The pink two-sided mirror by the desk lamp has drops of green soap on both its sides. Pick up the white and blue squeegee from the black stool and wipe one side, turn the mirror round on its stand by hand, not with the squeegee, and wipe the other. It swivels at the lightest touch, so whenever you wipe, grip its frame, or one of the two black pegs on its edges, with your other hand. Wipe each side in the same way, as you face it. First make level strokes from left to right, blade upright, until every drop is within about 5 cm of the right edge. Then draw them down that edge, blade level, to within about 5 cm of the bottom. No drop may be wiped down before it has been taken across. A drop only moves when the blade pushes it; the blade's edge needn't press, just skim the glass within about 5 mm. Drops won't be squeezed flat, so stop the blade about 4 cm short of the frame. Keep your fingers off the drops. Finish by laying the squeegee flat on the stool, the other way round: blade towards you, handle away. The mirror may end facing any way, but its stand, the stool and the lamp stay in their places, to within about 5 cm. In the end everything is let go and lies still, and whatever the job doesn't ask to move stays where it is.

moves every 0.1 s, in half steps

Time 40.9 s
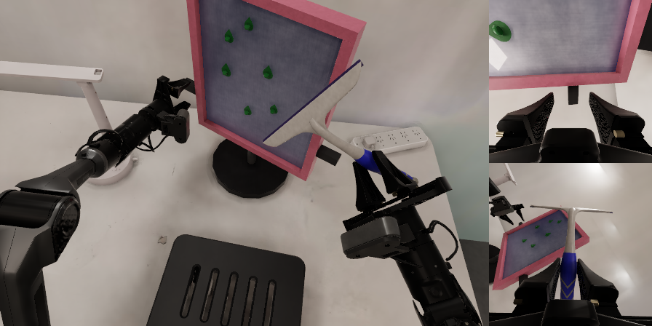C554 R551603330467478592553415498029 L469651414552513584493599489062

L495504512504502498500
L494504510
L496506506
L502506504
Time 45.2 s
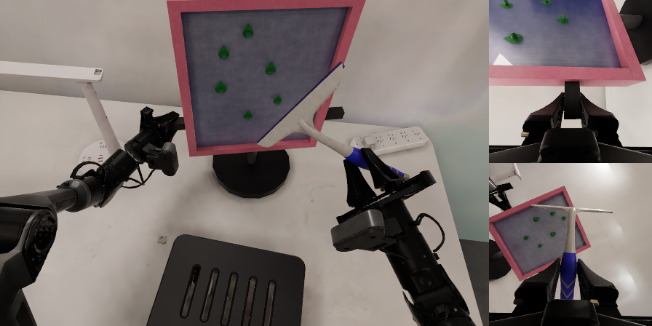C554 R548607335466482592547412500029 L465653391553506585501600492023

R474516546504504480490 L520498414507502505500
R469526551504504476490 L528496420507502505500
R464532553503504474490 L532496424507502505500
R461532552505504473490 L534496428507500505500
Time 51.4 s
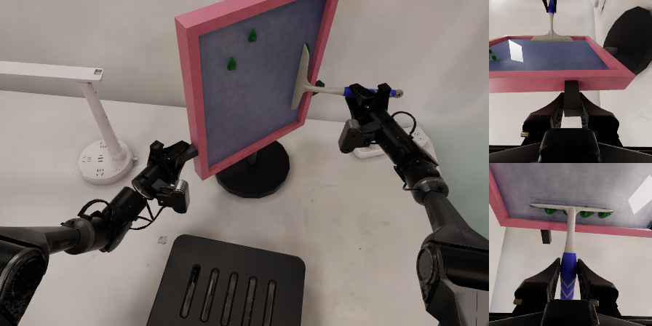C554 R567634402461500592499400500029 L473653371552506585498600494023

R531506472
R517496454498502501490
R499480443
R468464444502498499490
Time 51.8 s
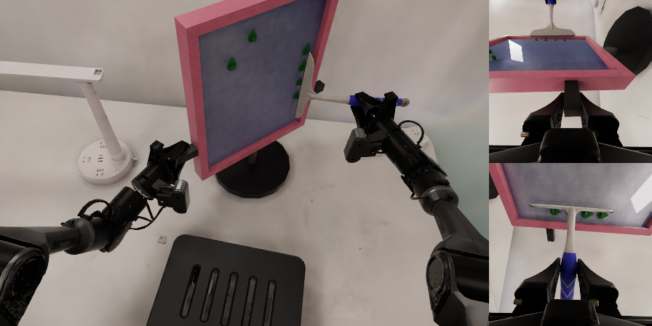C554 R569634395462502592499400502029 L473653371552506585498600494023

R449456447
R444460454501496502490
R439464457499496503490
R440468458
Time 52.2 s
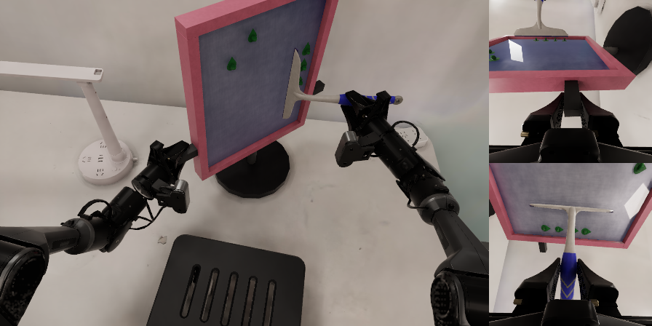C554 R559626387458500591499400500029 L473653371552506585498600494023

R441470457496500502490
R440468456496500502490
R440468454498498501490
R440470454
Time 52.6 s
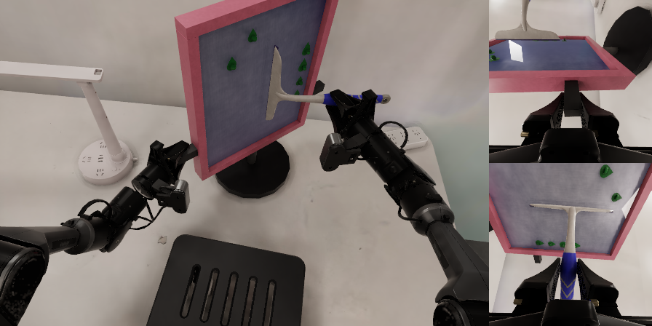C554 R548620380456500590499400499029 L473653371552506585498600494023

R440470454496500502490
R442470455496500502490
R442470455
R442472455496500502490
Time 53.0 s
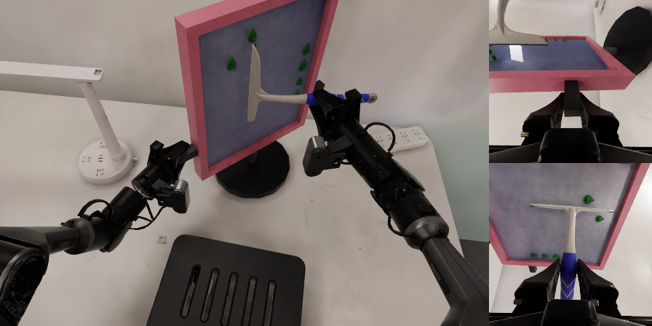C554 R537613372454499589499400499029 L473653371552506585498600494023

R442472455496500500490
R457482467
R461492488
R458498505496502502490
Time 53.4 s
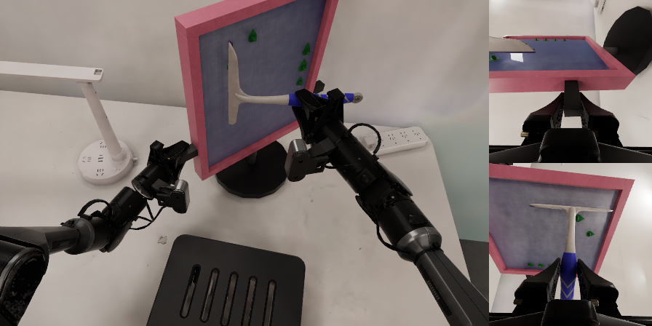C554 R528608367452499588499400499029 L473653371552506585498600494023

R462500518
R468504529
R490510529
R511512526495504498490
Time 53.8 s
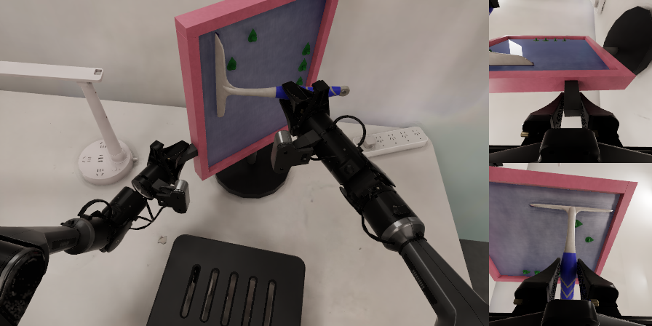C554 R523608371452499588500400499029 L473653371552506585498600494023

R535512530496506500490
R556510537496510500490
R572510547497510499490
R576508550497510499490
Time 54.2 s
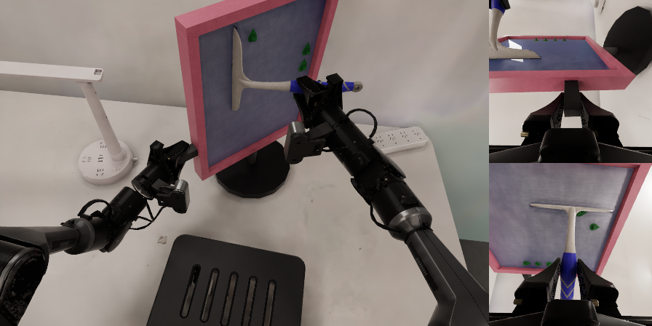C554 R532608377456500590499400500029 L473653371552506585498600494023

R569506546498508501490
R569504546498508501490
R572504547498506501490
R574504546498508501490
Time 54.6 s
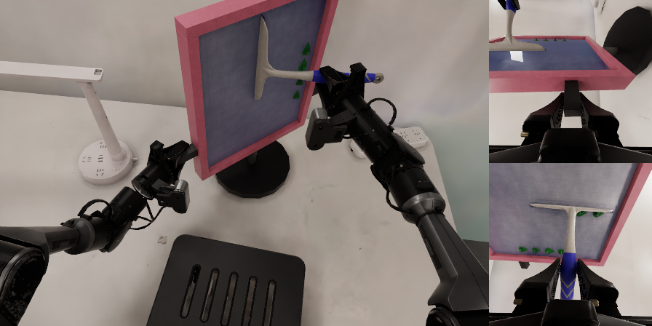C554 R543608384460500592499400500029 L473653371552506585498600495023

R577506547498508501490
R577506547498508501490
R574506546498508501490
R577506547498510501490
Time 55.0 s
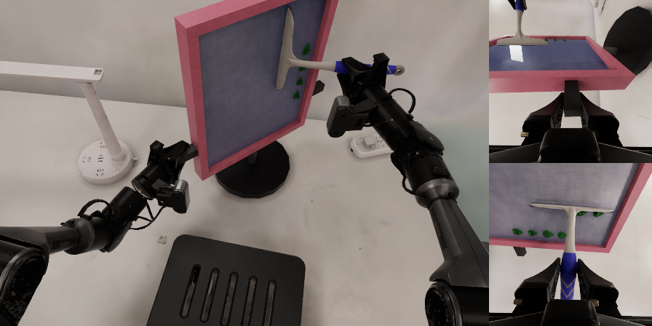C554 R555609392464500593499400499029 L473653371552506585498600495023

R577506549498510501490
R567506541496508502490
R556508533496508502490
R549506527496506502490
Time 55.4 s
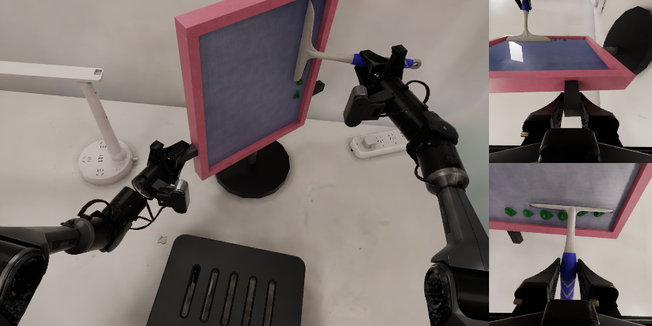C554 R565609399467500595499400500029 L473653371552506585498600495023

R534506519
R523506511
R513506505
R511504504
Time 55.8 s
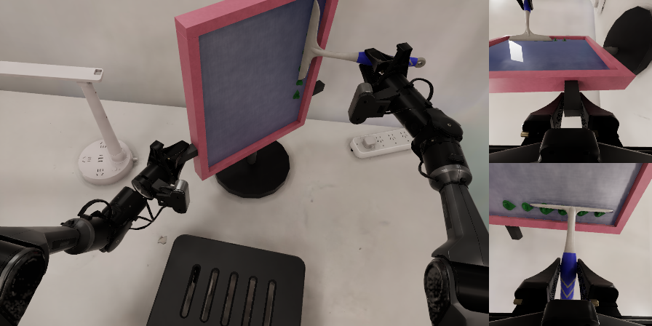C554 R567609400468501595499400501029 L473653371552506585498600495023

R519504489
R528504475
R528504475
R523496473497502508490
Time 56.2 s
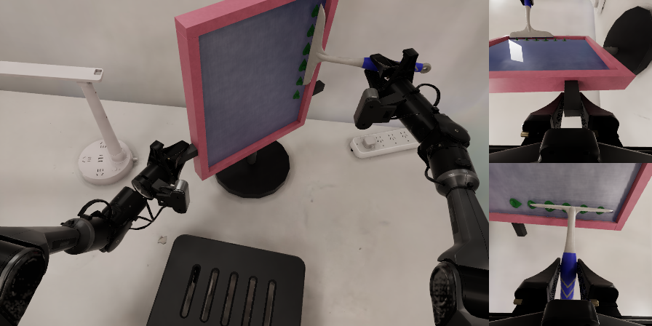C554 R570611397468502595499400502029 L473653371552506585498600495023

R514494473495500512490
R507494479495498512490
R501498484489498519490
R497502488482496527490
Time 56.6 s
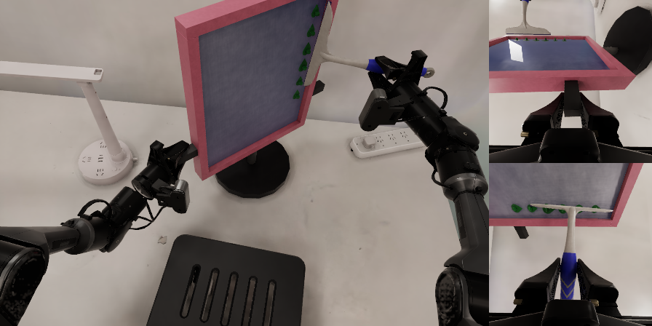C554 R571610395467503594507400506029 L473653371552506585498600495023

R492506488478494533490
R489502487476494534490
R493496490484496526490
R493494490485496525490
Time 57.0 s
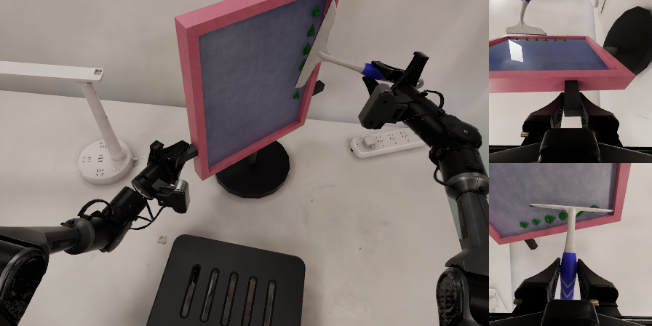C554 R569612393462509592523405519029 L473653371552506585498600495023

R492494488485496525490
R496494491489498519490
R499492494495500509490
R503490496
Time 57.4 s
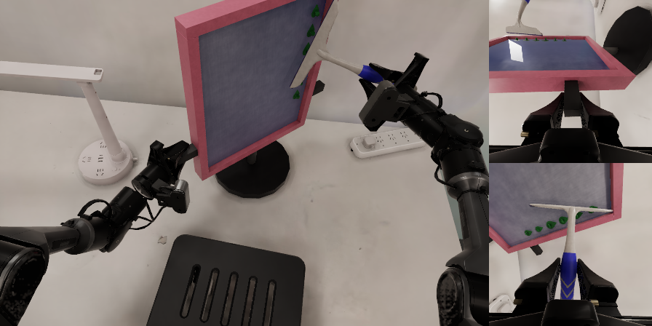C554 R568613392460511591531408525029 L473653371552506585498600495023

R505488497
R505488497
R505488497
R504490498
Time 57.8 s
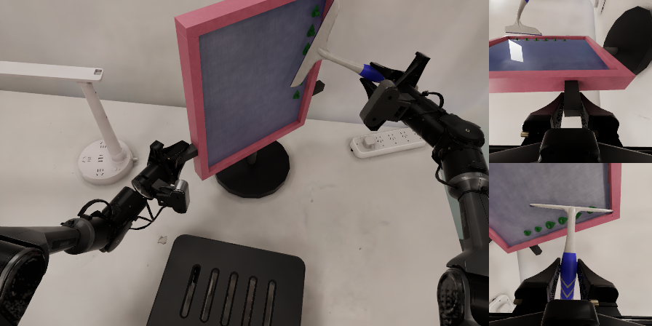C554 R568612392460511591531408525029 L473653371552506585498600495023

R504494498
R503498501
hold
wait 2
R497502499495500507490
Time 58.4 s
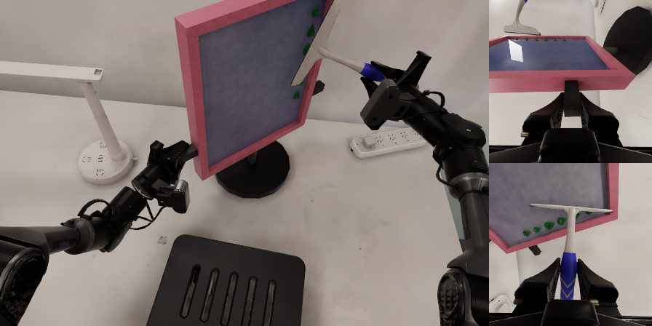C554 R568611392460510591532408524029 L473653371552506585498600495023

R492504497491498513490
R484506494485496523490
R476506492483494528490
R468506489479492535490
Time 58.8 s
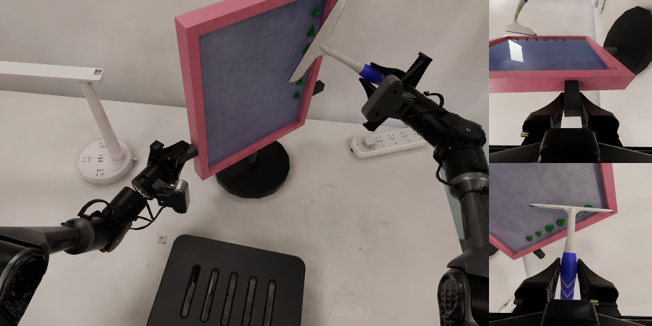C554 R567612391458512590543415531029 L473653371552506585498600495023

R460506486477490540490
R452506483475490541490
R448508481476490543490
R447510477475490544490
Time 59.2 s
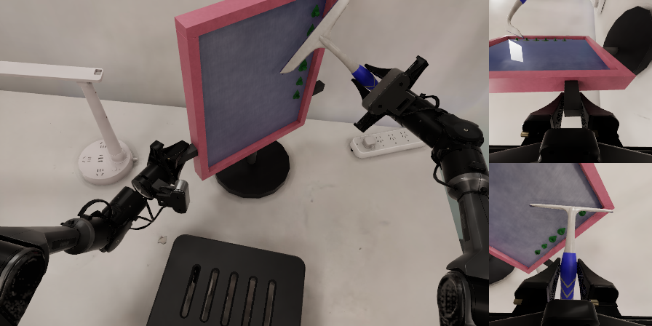C554 R562612389453513588560432542029 L473653371552506585498600495023

R445512478475490544490
R442508477475492545490
R442504477475492545490
R441502475475492545490
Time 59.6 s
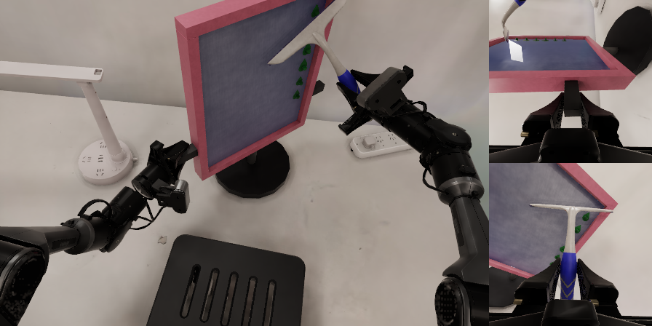C554 R554612386448512585573454551029 L473653371552506585498600495023

R440500474477492545490
R439498472477494545490
R439496470477494545490
R442494473479496544490
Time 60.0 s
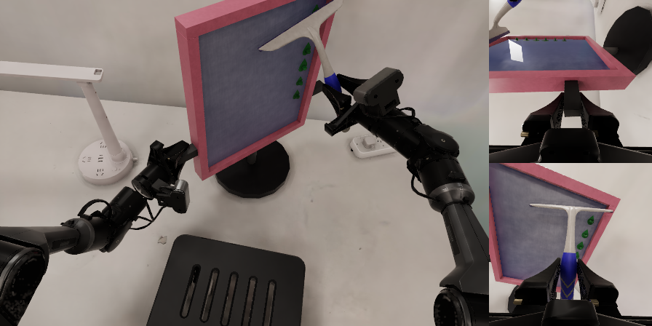C554 R546611381443508582579480557029 L473653371552506585498600495023

R448494476479498539490
R456496488484498530490
R462498501488500521490
R468502516493500512490
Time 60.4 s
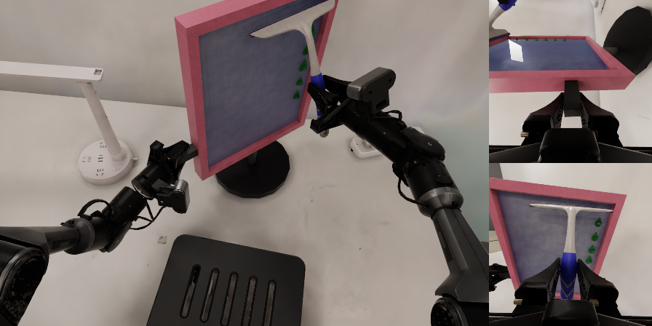C554 R538609379441505580580497559029 L473653371552506585498600495023

R468504529496500506490
R477508525
R486512516
R495528507494502496490
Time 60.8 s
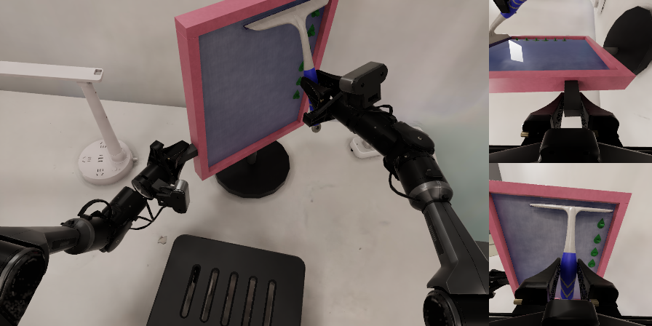C554 R536609382441504580581500559029 L473653371552506585498600495023

R497540504491502495490
R499568498487500491490
R499592494483500488490
R499576494488500488490
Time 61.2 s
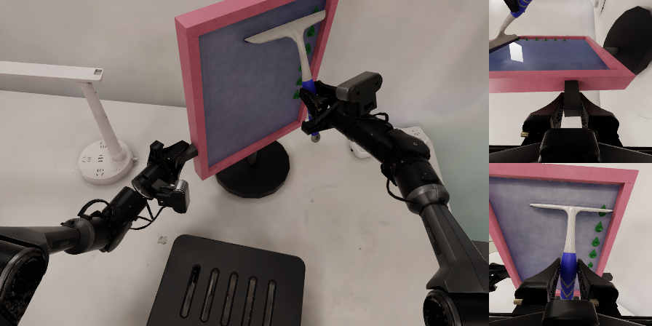C554 R536617381442511580581502559029 L473653371552506585498600495023

R502578495488500488490
R504582494487500486490
R505590491486500485490
R505598493483500484490
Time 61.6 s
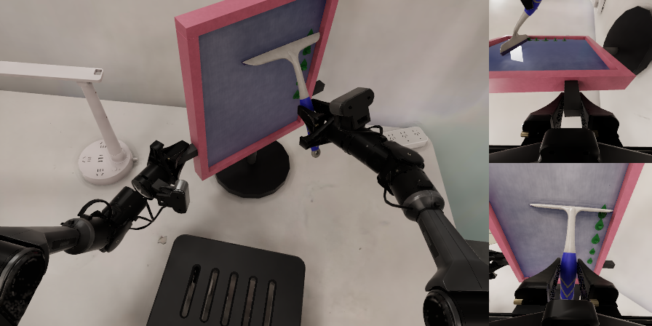C554 R537627380443519580581502558029 L473653371552506585498600495023

R508604494483500484490
R508602494483500484490
R508608494482500482490
R508610494480500483490
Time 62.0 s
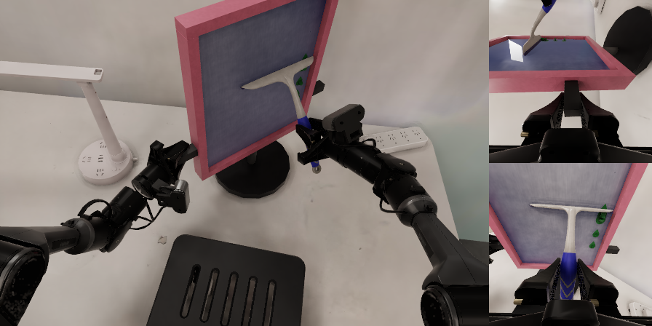C554 R538641379444529578581501558029 L473653371552506585498600495023

R507606492480498483490
R506608490480498483490
R505612491480498483490
R505608491481500485490
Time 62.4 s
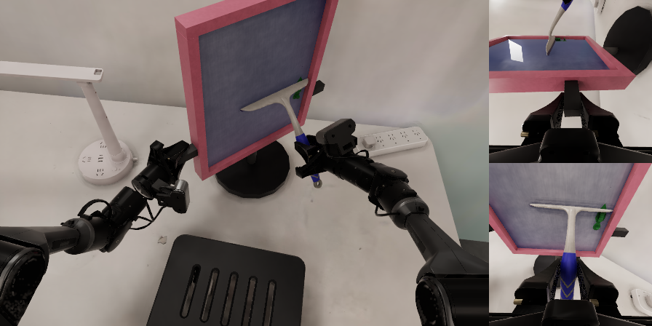C554 R540654378446539575581501558029 L473653371552506585498600495023

R505610491480500483490
R501612488479498484490
R499594489482498486490
R499584489485498487490
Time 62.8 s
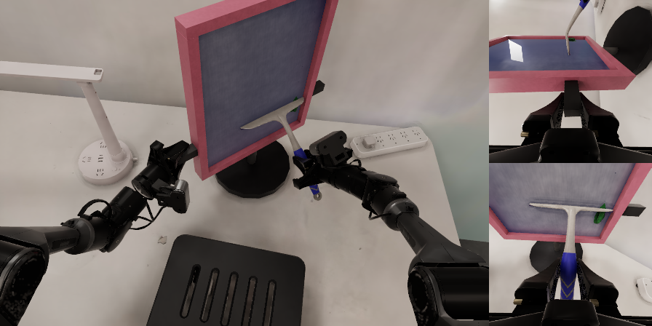C554 R541667377449548571582501558029 L473653371552506585498600495023

R497576490486498489490
R497558490488498490490
R497544490491498491490
R496532491495498494490
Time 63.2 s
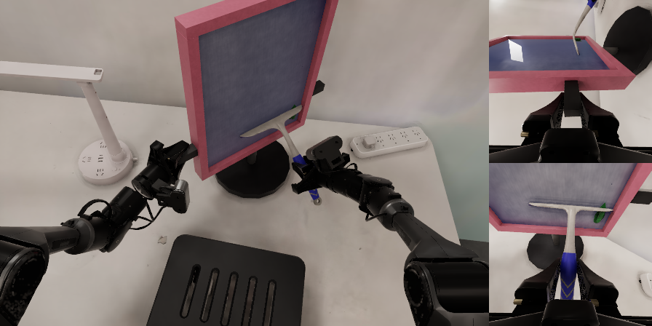C554 R541672377451552570582500558029 L473653371552506585498600495023

R494528492496498495490
R504520480496498495490
R513512467494498496490
R525486456497498499490
